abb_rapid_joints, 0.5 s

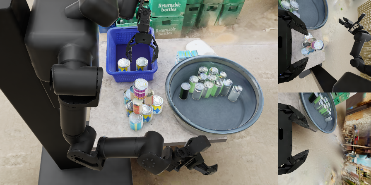R joints 7 -6 -17 -116 11 45 41, 488 -321 206, 79 23 -57, 28 -96 -1, 95. L joints 9 58 -8 -144 3 35 -77, 233 118 297, -16 -63 -76, -97 23 2, 95. Camera 136 -694 1222, 6 58 -81, 99 -11 0
T_ROB_R: MoveAbsJ [7.4,-6.4,-17.1,-116.0,11.0,45.3,40.6], vmax, fine, tool0;
T_ROB_R: g_MoveTo 94.6;
T_ROB_L: MoveAbsJ [9.0,57.7,-8.1,-143.7,3.2,35.0,-76.9], vmax, fine, tool0;
T_ROB_L: g_MoveTo 94.6;

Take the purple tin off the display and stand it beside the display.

T_ROB_L: MoveAbsJ [-9.4,54.2,-27.0,-142.2,-2.7,36.5,-81.9], vmax, fine, tool0;
